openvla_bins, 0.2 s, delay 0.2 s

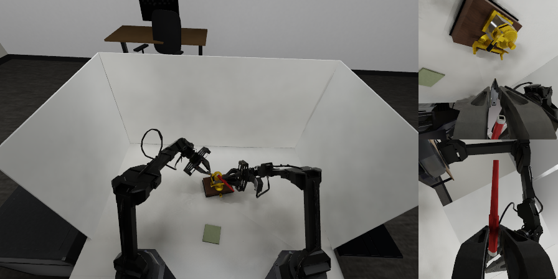R 69 180 824, -89 8 -45, 8 -94 -33, 13. L -7 156 895, 56 66 51, 65 -72 23, 10. Camera 943, 3 -70 -72

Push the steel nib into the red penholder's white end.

128 128 126 122 127 128 1 131 128 124 128 128 128 0
